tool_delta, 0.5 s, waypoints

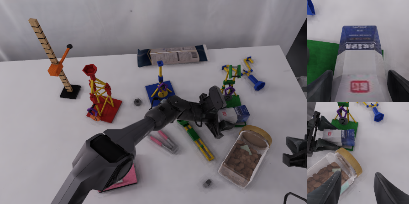R 313 511 242, -12 66 75, 99 2 14, 38. L 213 684 413, 85 51 16, 18 0 -98, 60. Camera 707, -3 82 58, 100 4 0

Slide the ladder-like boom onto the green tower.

R517411597535439483499 L512484358504500488501
